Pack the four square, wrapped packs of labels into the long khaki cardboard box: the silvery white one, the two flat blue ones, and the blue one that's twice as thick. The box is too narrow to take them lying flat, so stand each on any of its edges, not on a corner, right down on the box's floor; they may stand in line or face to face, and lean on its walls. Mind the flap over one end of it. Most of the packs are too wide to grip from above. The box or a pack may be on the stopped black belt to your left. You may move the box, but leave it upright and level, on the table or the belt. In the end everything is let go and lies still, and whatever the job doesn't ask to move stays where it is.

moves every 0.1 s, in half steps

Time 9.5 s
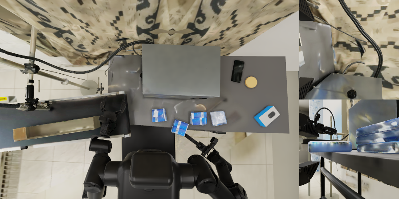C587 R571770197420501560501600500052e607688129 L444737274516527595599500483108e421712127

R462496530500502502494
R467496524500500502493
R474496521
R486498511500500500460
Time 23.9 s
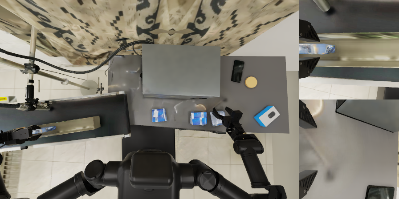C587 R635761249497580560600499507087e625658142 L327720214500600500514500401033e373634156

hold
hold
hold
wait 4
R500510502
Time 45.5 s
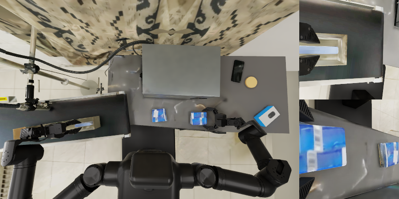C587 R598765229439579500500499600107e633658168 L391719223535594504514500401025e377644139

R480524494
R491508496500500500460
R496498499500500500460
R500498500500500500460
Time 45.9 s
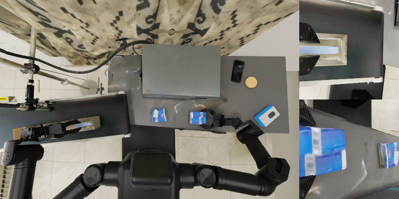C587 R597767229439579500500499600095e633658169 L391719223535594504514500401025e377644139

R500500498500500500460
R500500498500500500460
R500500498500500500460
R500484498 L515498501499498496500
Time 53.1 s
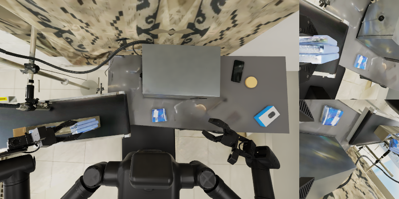C587 R577702226420538546504427568107e618651131 L404689223558580515536492407046e382643132

L366490489501504537490
L364494489499506537490
L365498487497508538490
L366502489497508540490e495462524
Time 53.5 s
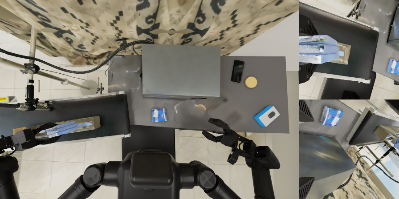C587 R577702226420538545504427568107e618651131 L375689220533594511531500405047e380640136

L376506488495510540490e498454527
L383512485491514541490
L416516491489516533490
L443518495490516527490e500466525
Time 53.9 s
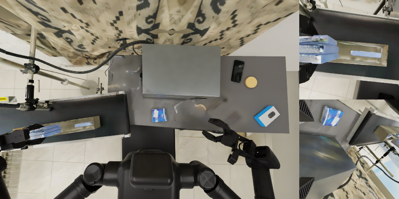C587 R577702226420538545504427568107e618651131 L354692218508600503520502402047e379634141

L473514498494514518490e506460517
L486508495493510512490
L495504497497504505490
hold
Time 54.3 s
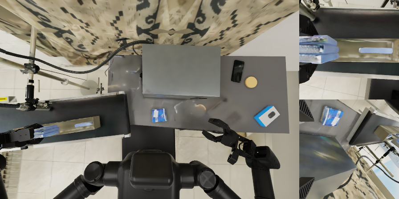C587 R577702226420538546504427568107e618651131 L351694217501600500514499401047e380630143

Le503492503
Le503490503
hold
hold
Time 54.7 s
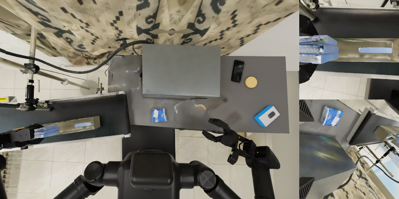C587 R577702226420538546504427568107e618651131 L352694217501600500514499401047e380629143

hold
L499498502
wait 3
L500514500
L500530500
L501558498
L501578498e494504508
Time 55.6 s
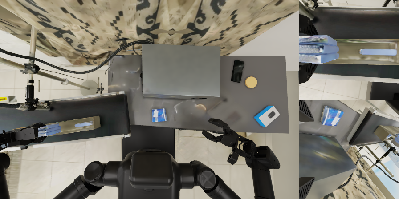C587 R577702226420538546504427568107e618651131 L351702218500600501515501401047e380630143

L503586495e492506510
L502584493
L505582495
L505582495
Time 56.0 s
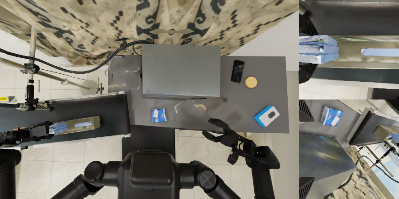C587 R577702226420538546504427568107e618651131 L351719218500600501514501401047e378632145

L504564493
L504544493
L486522495
L474508494
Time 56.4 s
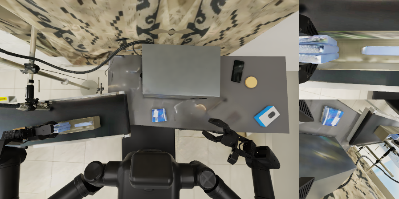C587 R577702226420538546504427568107e618651131 L350726217501600500514500401047e376634147

L457502492
L451502491
L444502491
L444502491
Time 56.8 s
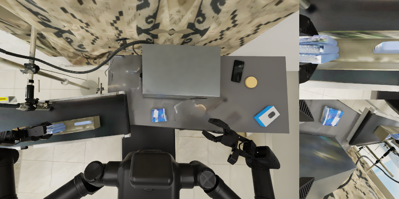C587 R577702226420538546504427568107e618651131 L340726216501600500514500401047e374636150

L446502490
L446502490
L455502490
L463502492
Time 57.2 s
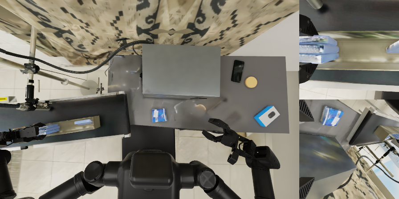C587 R577702226420538546504427568107e618651131 L331726215501600500514500401047e372639153

L480502494
L493502496
hold
hold
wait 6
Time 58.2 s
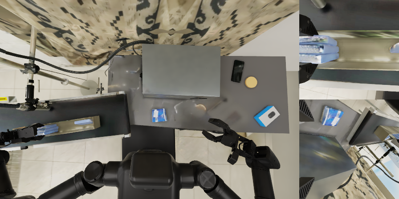C587 R577702226420538546504427568107e618652130 L329726214501600500515500401047e371640154

R490510502502504500500 L500500500498500500514
R482522504504506499500 L500498500500500500514
R455546509507510496500 L499498502500500500512
R435568511509514494500 L500500500500500500508
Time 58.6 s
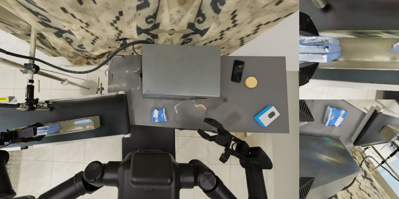C587 R571711227424540551505425566107e614657126 L329726214501600500514499401054e371640154

R414580512503514495500 L500492502500500500506
R407588514497512495500 L500482502500500500506
R402590513491508496500 L500462502
R403592515483506496500e484560500 L500448502
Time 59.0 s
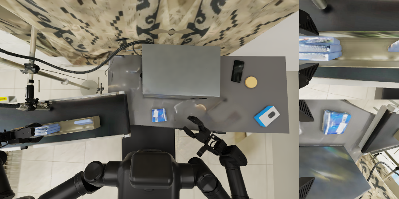C587 R554732229432548555506429570107e608669122 L329721214501600499514499401060e372639154

R403590517472502494500e506560523 L499456502
R404586521466500496500 L499472502
R412578521456494498500 L499486502
R420570519450490498500 L499494502
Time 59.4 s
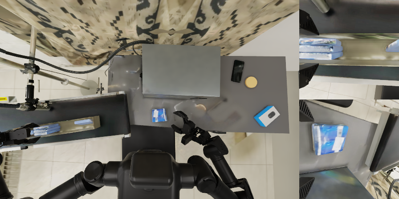C587 R538752233434566537504454589107e614682133 L329716214501600499514499401060e372638153

R435550522448488498500
R447536519449486500500
R465524519459486502500
R477516518465488500500
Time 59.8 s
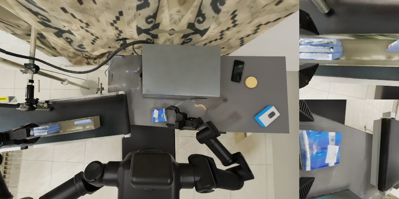C587 R528760234432573504496491599107e620694158 L329716214501600499514499401060e372638153

R489510515477494499500
R494500516488496501500
R497502505494498499500
R499500506
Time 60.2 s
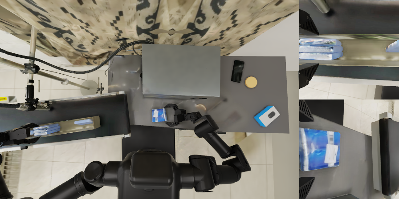C587 R527761235432573495493500600107e620698166 L329716214501600499514499401060e372638153

hold
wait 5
R492512500499498504500
R484524500500498508500
R472536496
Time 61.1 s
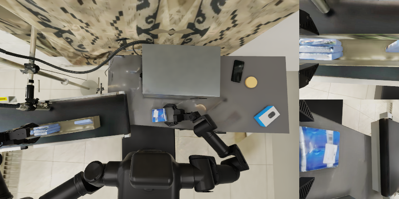C587 R525763235430571495492499600107e619699166 L329716214501600499514499401060e372638153

R464540496
R464532496
R468526497
R483512498498500500460
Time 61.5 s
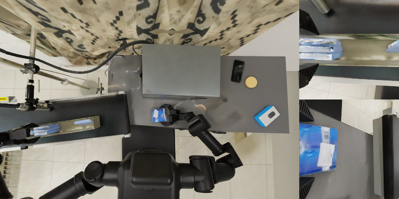C587 R519771235430571495492500600105e614705167 L329716214501600499514499401060e372638153

R494500499499500502460
R499496502500500502460
R500500500500500500460
R500500500500500500460
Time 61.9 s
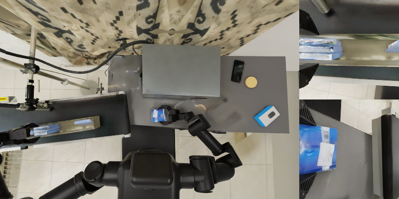C587 R518770235429571495492499600094e614705167 L329716214501600499514499401060e372638153

R500500500500500500460
R500484498 L513498503501498496500
R500468498 L526498506501494494500
R469446509507496511490 L554496510498486484500
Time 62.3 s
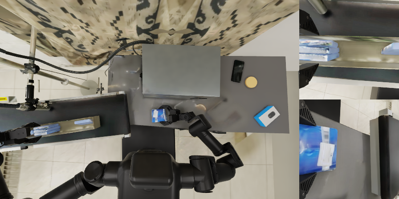C587 R518766235429570495492499600094e614705168 L333715215505600500519499402060e373637152

R443438520513494520490 L580494516498480476500
R408430526519490526490 L604494522498474467500
R387428525519488528490 L625492526500470459500
R378426523522488530490 L634492526500468455495
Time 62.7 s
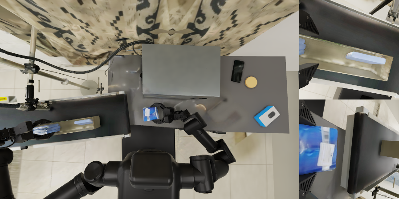C587 R499753240418557498487484598094e607713171 L356713222532595505538492408059e375635149

R377424519522490530490 L634490526499468453495
R377424509521492528490 L635488523499468453493
R377422503523492527490 L633484522499468451500
R380418496525494527490 L632482520499470451495e509518467
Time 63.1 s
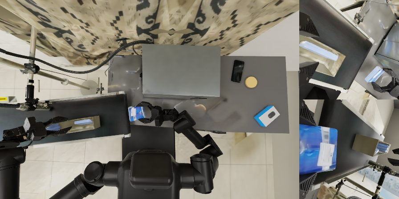C587 R475738242409540502487465593094e593722176 L384709228561577518554476420053e377635144

R381418493525498527490 L630482520497470451500e510524465
R384418489526502525490 L631478522496470450500
R390420487526504523490 L629480523496472450500
R408430487523506519490 L618486521495474452500
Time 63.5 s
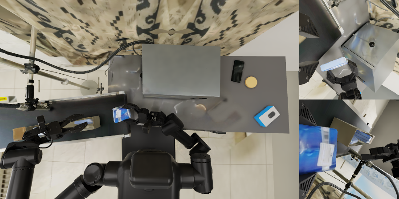C587 R452722241404524512497447584094e580728177 L410704235579551533558453434051e379639139

R426446493520508516490 L609490519491476455500
R451464493513506509490 L586496516491480463500
R468476493508502506490 L569504512493486469500e495530495
R485486497e502500518 L545506510495492479500e494526499
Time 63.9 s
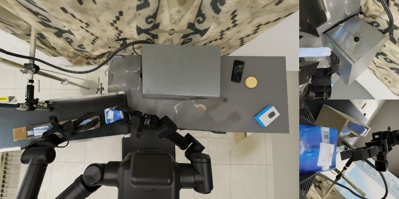C587 R444716241403517518504439580094e573729177 L426703239584533543553436445051e379643137

R493494498e513496521 L530504505495496487500
L513502501497498495500
R500494498 L506502499
R500494498 L503502497
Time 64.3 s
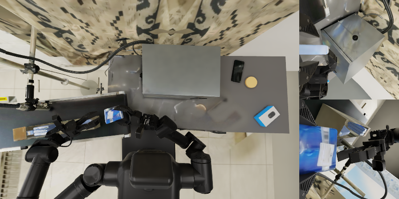C587 R443716240403517517504439579094e575729179 L429703239585530544551433446051e378645138

R500496498 L503502497
R500496498
R498496499
R498494499
R498494499
R498494499
R498494499
R498494499
R500496498
hold
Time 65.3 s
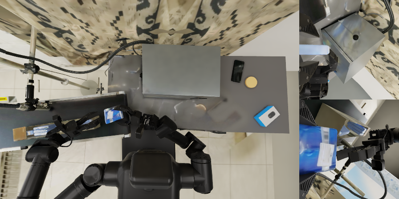C587 R443716240403517517504439579094e575729179 L429703239585530543551433447051e378645138

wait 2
L512504507
L526508514
L542510519500502498494
L547512524500502500494
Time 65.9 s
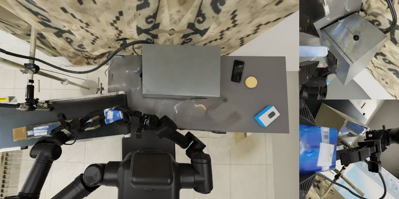C587 R443716240403516517504439579094e575729179 L434706243585531543552433447048e376647140

L542510519500502500493
L534506514
L516502508500500498460
L507498502500502498460
